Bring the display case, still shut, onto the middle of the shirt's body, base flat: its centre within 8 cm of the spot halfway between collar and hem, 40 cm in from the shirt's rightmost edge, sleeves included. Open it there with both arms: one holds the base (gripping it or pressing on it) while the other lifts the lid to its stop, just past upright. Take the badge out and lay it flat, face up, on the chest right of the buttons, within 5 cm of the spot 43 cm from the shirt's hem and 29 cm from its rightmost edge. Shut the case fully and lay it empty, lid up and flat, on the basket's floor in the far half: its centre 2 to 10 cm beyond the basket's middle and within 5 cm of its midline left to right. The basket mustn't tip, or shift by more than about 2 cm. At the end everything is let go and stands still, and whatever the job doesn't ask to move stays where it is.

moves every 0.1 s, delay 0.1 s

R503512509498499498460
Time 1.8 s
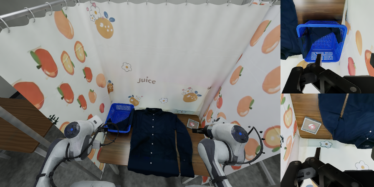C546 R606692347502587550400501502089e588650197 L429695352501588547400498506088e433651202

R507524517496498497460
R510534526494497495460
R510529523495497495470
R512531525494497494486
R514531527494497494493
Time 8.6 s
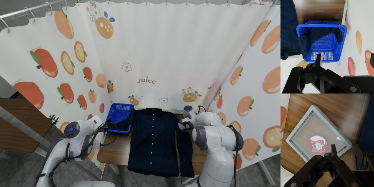C546 R628782406529595509409531472039e597644313 L429695352501588547400498506088e433651202

R500509498
R499508498
R499506499
R500503499
hold
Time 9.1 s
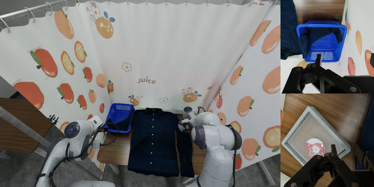C546 R628785406529595509409531472039e597646314 L429695352501588547400498506088e433651202

hold
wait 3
R500502500500499500492
R500505500500499500492
R500505500500500500462
R500504499500500500469
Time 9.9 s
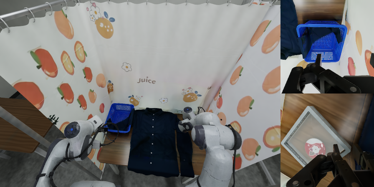C546 R628785406530595509409531472030e597646314 L429695352501588547400498506088e433651202

R499504499500500500471
R497506497500500501477
R497506497500500501477
R497506497500500501477
R497506497
R497506497
R497506497
R497506497
R497504497
R497503497
R497501497
R497499497
R497489497
R497480497
R497466497
R497452497
R497456495
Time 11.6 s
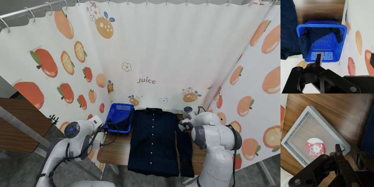C546 R628782407530595510409532472023e597645314 L429695352501588547400498506088e433651202

R497465492
R497478490497499502490
R497488489497499502490
R497491490497499502490
R497491491497499502490
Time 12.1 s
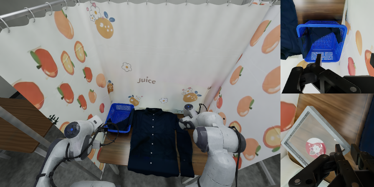C546 R628775407531594511410533473023e596641309 L429695352501588547400498506088e433651202

R497490492498499502490
R497491494
R499494496
R500498497
hold
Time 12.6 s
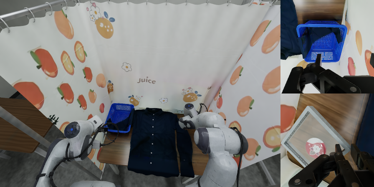C546 R627772405530595509410531471023e596640307 L429695352501588547400498506088e433651202

R501503501
R500503502
R500502503
R500502503
R500502503
R500502503
R500502503
R500502503
R487502497500499500490
R473502491500497500490
R461502485500495500490
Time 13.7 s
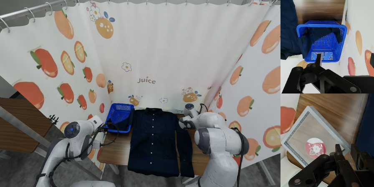C546 R626772405529595509409531471023e596639307 L429695352501588547400498506088e433651202

R454501480500495500490
R452497476501495499490
R454493474502495498490
R456491473502495498490
R457491472502495497490
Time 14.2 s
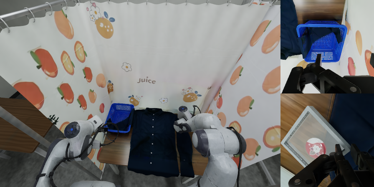C546 R609775400526596510411528464023e592638305 L429695352501588547400498506088e433651202

R458491473502495497490
R459492474503495497490
R459493474503494497490
R459493474503494497490
R459493474503494497490
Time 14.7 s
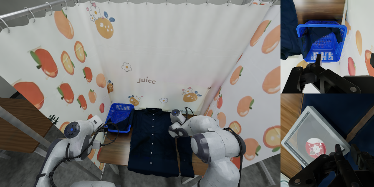C546 R592775392525596511414528457023e588635300 L429695352501588547400498506088e433651202

R459493475503494498490
R459492476503494498490
R460492476503494498490
R460492476503495497490
R461493476503495497490
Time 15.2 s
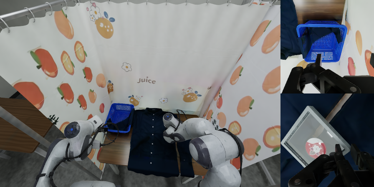C546 R574776385524596513417527451023e583633296 L429695352501588547400498506088e433651202

R461493476503495497490
R462493476503494497490
R463493476503494496490
R463492476503494496490
R463492476503495496490
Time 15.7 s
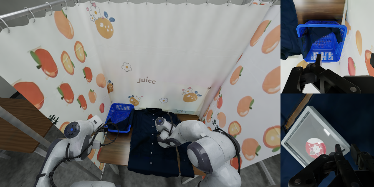C546 R555776377522596515422527444023e579632294 L429695352501588547400498506088e433651202

R463492477503495496490
R464492478503495496490
R464492479503495496490
R464492480503495497490
R465494482504495497490
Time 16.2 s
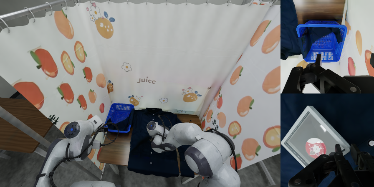C546 R539777369521596516425527439023e575632292 L429695352501588547400498506088e433651202

R467495485504496497490
R472497489504496496490
R481497494504497496490
R488503499504499496490
R493509503504500497490
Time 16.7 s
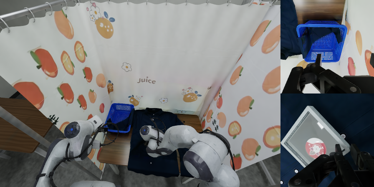C546 R527776362520596518429527435023e572632290 L429695352501588547400498506088e433651202

R495513504503500497490
R495514505503500497490
R495511506503500498490
R496510507504500498490
R497509507504500498490
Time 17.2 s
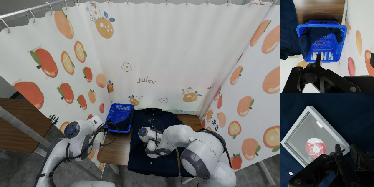C546 R525780361521596517429527435023e570633293 L429695352501588547400498506088e433651202

R497509507504500498490
R497510507504499499490
R497508507504499499490
R498505507504500499490
R499503507504500499490
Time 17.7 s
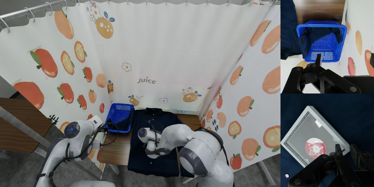C546 R525783361522596517430528435023e569635295 L429695352501588547400498506088e433651202

R499502507504500499490
R500502507504500499490
R500502507504500499490
R499502506504499499490
R499501504
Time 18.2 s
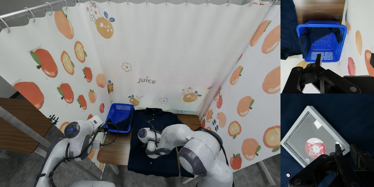C546 R525783362522596519430529435023e568635295 L429695352501588547400498506088e433651202

R499500503
hold
hold
hold
hold
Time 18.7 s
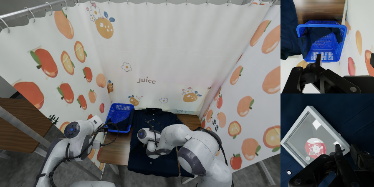C546 R524783363522595521430531435023e567636295 L429695352501588547400498506088e433651202

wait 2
R501500499500501500514 L510510504498500498460
R501500499500501500510 L521521507496501495460
R501499499500500500510 L531530511494501493460
L529525511495501494460
R501494499 L532526513495501493460
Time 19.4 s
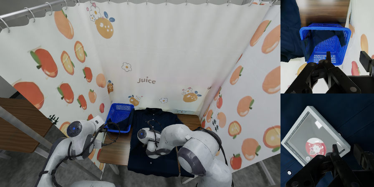C546 R524783363522595521430531436033e567636295 L433700353504590544400501507052e432649204

R501489499 L534527514495501493460
R501484499 L538531515495501491464
R501484499 L530524511496501493479
R501482498499501500500 L531525511495501493492
R502481497 L533526512495501493500
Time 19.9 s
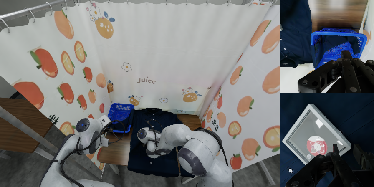C546 R524782364522595522430531436033e568635295 L443710357511592538401509508001e429641213

R503481496498503500500 L537529513494501492500
R503483495497503500500 L530523511495500493500
R503486495496507502500 L531526512495500493500
R502489495495510504500 L532527513495500492500
R502492497495513505500 L536529514494500491500
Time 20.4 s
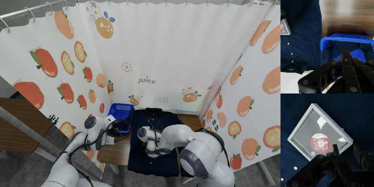C546 R524779364522595522426531440033e569634293 L453720360518593532402516509000e427634224

R502492497495510504500 L528522511495500493500
R502493497496511504500 L529524513495501493500
R500494497495513505500 L531524515494501492500
R500495497495516506500 L536527516494501491500
R499495497496512505500 L528521514495501493500
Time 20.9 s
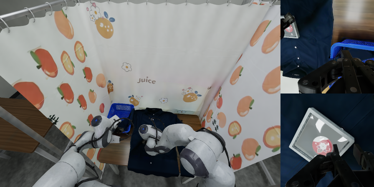C546 R525778365519597516418525449033e570634293 L463730362526593525403525508000e425629237

R499496497496513505500 L528524516495502493500
R497496497495514506500 L529525517495503493500
R496497497495517507500 L533529518495503492500
R496497498496513506500 L525522515496503494500
R497498498496513506500 L527525516496502494500
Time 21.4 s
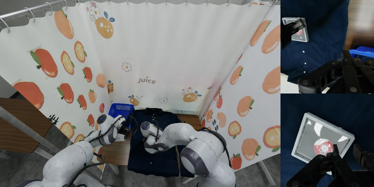C546 R525778366516598512409519462033e571634294 L473739366534592518406534507000e427625253

R496499498495514507500 L529526517495502493500
R495499499495517508500 L533529518495502492500
R494499499496513507500 L525523515497502495500
R494500500496513507500 L525526517497502496500
R493501499496514508500 L528527517496502495500
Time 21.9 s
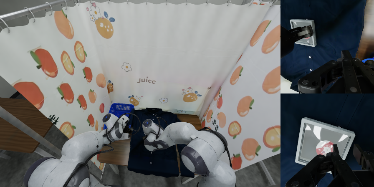C546 R526778367512599508404514476033e572634295 L483749369542590511409541505000e433623269

R493501499495516509500 L533530518495503493500
R493501501495518509500 L535534518494503492500
R494501501495519509500 L537536519494503492500
R493501502495518509500 L534534519495503493500
R493503500496513507500 L535534519495503493500
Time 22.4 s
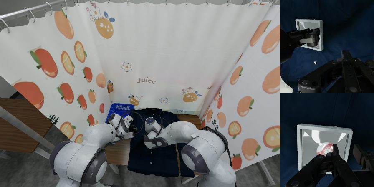C546 R526778369506600503400506495033e572634296 L494759373550587504413549503000e445626284

R492505499497508506500 L536534519496503492500
R492505497497505504500 L532527516497503493500
R492506496497503504500 L532528515498502492500
R492506496497503504500 L532527515499502492500
R492504497498502504500 L525519512499501493500
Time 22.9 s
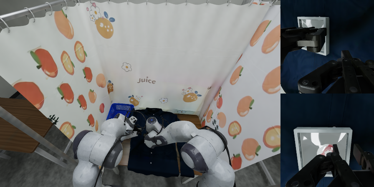C546 R526780369503600502400503502033e573635297 L505771377556583499417556502000e457633297

R493504497498502503500 L522519512500501493500
R493504497498502503500 L520516511500501493500
R494504497498502503500 L520514510501501493500
R494503498498502503500 L515510508501501495500
R494503498498502503500 L514509507501501495500
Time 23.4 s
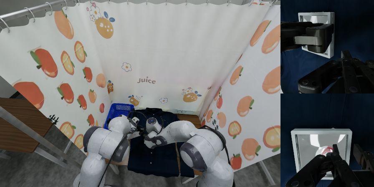C546 R526782369502600502400502502033e572636298 L512778380560580497420560502000e463638305

R495503498498502503500 L514507507501501495500
R495502498498502503500 L513506506501501495500
R495502498498502502500 L512506506501500495500
R495502499498502502500 L512506505501500495500
R495501499498502502500 L511506505501500495500
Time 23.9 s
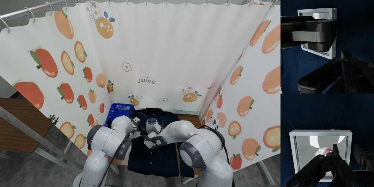C546 R525783369502600502400502502033e572636299 L515782382562579497421562502000e466641308

R495502499498502502500 L511505505501501495500
R495502499498502502500 L510504505501501496500
R495502498498502502500 L508501504501501496500
R496502498498502502500 L506500503501500496500
R496502498498502502500 L505498502501500497500
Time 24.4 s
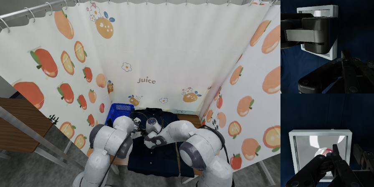C546 R525783369502600502400502502033e572636299 L517784383563578497422563502000e467643310

R496502498498502502500 L505498501501500497500
R496502498498502502500 L505498501501501497500
R496501498498501502500 L504498501
R496501498 L502499501
R496502498
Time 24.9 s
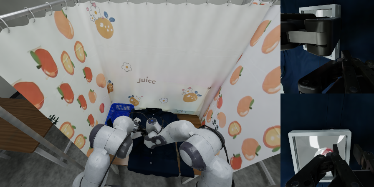C546 R525783369501600501400501504033e572637299 L518783383565576497424565503000e467644310

R497502498
R499502498
R500502498
R500502498
R500502498
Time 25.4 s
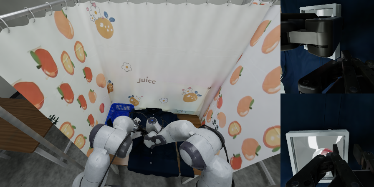C546 R524783369500600500400500504033e572637300 L518784383565576497424565503000e466644310

R500501498
R500501498
R500501498
R500501498
R500501498
R500501498
R500502498500501500487 L503501500
R500502498500501500487 L507503499
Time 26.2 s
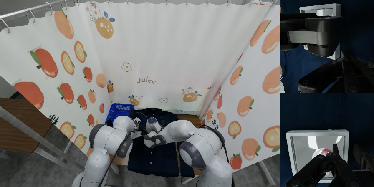C546 R524783369500600500400500503033e572637300 L518784383565576497424565503000e467644310

R500502498500501500468 L510503499
R500504497500500500480 L512503499
R502501498500500501481 L512502500
R505500499500501502493 L511502501
R505499499500501502493 L507502501
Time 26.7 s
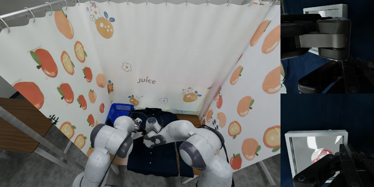C546 R523783369499600500400499503007e572637300 L521784383566575496425566504000e467644311

R505499499500501502493 L505502501
R505496499501501505493 L504503500
R505492498501500508493 L504503500
R506488498502500512493 L504503500
R507484498503500514493 L505503500
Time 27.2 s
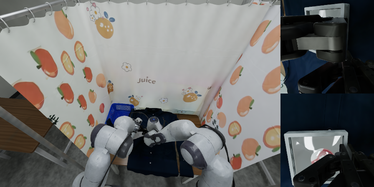C546 R523783369493600498400493504008e574637301 L522783383566575497425566504000e467645311

R509479498504501516493 L505503500
R511474498504500517493 L506503499
R512470497505500518493 L506503499
R513467497505500517493 L505504498
R514466497506500516494 L505504498
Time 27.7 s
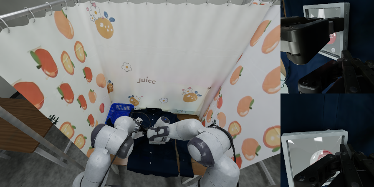C546 R524780369468595497405468505003e583636301 L523783383566575497425566504001e468645311

R519469497506500515500 L503504499
R524473496504500514500 L500504500
R500500500500500500500 L500500500500500500500
R500500500500500500500 L500500500
R494502499
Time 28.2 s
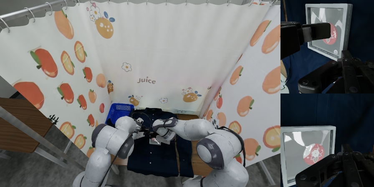C546 R525773369449586500414449505000e590633298 L525783383566575497425566505001e468645310

R497500501
R504499504502501497500
R507498505502502497500
R508497505502501497500
R507497504502501497500
